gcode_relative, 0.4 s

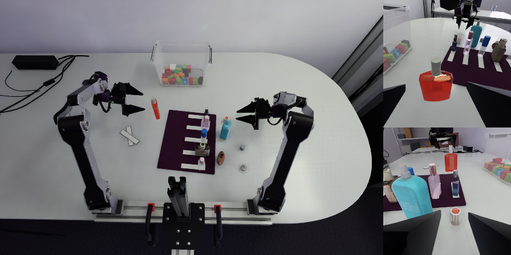R 404 -247 79, 17 90 -40, 98 -18 0, 38. L 452 207 122, 19 -84 -50, -98 -21 -1, 87. Camera -135 -35 884, 50 1 -86, 0 -100 -1

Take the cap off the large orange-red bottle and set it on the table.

M2
